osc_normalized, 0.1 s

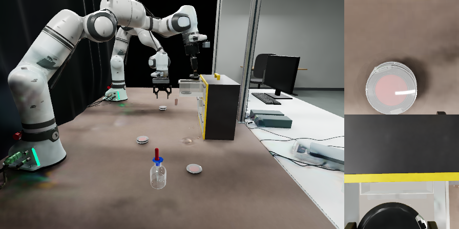R 650 -97 327, 18 0 -98, -1 -100 0, 61. L 428 259 92, 0 0 -100, -100 4 0, 81. Camera 557 -1227 462, -3 95 -32, 100 4 1

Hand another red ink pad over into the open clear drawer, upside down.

[0.010, -0.001, -0.066, 0.000, 0.000, 0.000, 0.52, 0.006, -0.005, -0.066, 0.000, 0.000, 0.000, -0.82]
